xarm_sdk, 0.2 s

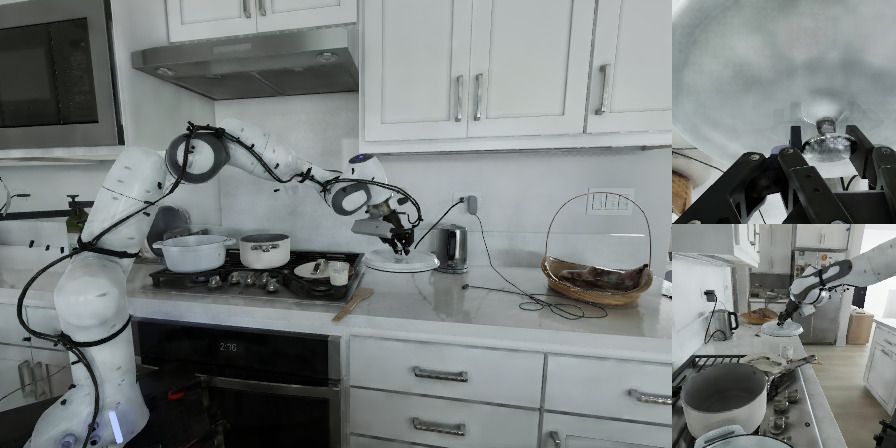R 799 -62 161, 53 9 -84, -20 98 -2, 34. Camera 79 -820 398, 52 84 -14, 85 -53 -1
arm.set_servo_cartesian([799.2, -61.6, 160.5, -178.6, 32.8, -167.7])
arm.set_gripper_position(334)

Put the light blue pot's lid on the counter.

arm.set_servo_cartesian([832.8, -83.9, 95.3, -180.1, 33.1, -170.1])
arm.set_gripper_position(0)
